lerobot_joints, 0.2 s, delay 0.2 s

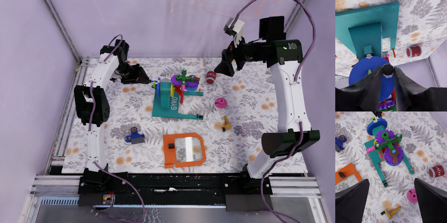R joints 4 95 121 -72 -45 -35, 359 -165 387, 44 75 -49, 87 -50 1, 69. L joints -14 129 121 -71 22 -95, 467 140 149, 16 -40 -90, 98 -8 21, 16. Camera -194 15 965, 51 2 -86, 1 -100 -1
{"right_j1.pos": 4.3, "right_j2.pos": 95.3, "right_j3.pos": 120.9, "right_j4.pos": -72.0, "right_j5.pos": -45.3, "right_j6.pos": -35.0, "right_grip.pos": 82, "left_j1.pos": -14.0, "left_j2.pos": 129.2, "left_j3.pos": 121.0, "left_j4.pos": -71.0, "left_j5.pos": 22.1, "left_j6.pos": -94.6, "left_grip.pos": 19}

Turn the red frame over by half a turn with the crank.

{"right_j1.pos": 4.3, "right_j2.pos": 95.3, "right_j3.pos": 120.9, "right_j4.pos": -72.0, "right_j5.pos": -45.3, "right_j6.pos": -35.0, "right_grip.pos": 83, "left_j1.pos": -14.3, "left_j2.pos": 125.7, "left_j3.pos": 121.0, "left_j4.pos": -74.3, "left_j5.pos": 22.0, "left_j6.pos": -94.8, "left_grip.pos": 0}
